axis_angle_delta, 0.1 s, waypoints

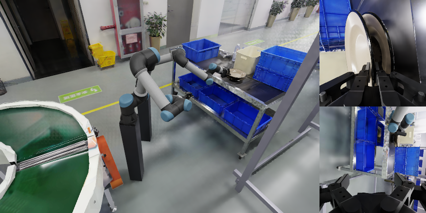R 512 -242 306, 59 66 -48, 31 36 88, 85. L 982 510 170, 80 35 -49, -45 -20 -87, 8. Camera 409 -1406 1165, -10 77 -62, 99 12 0

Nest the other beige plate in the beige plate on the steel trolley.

right position: -0.1 0.0 0.0; rotation: 0.77 -0.57 0.29 0.3; gripper: 8.5
left position: 0.0 0.0 -0.2; rotation: -0.19 -0.92 0.34 0.4; gripper: 0.0
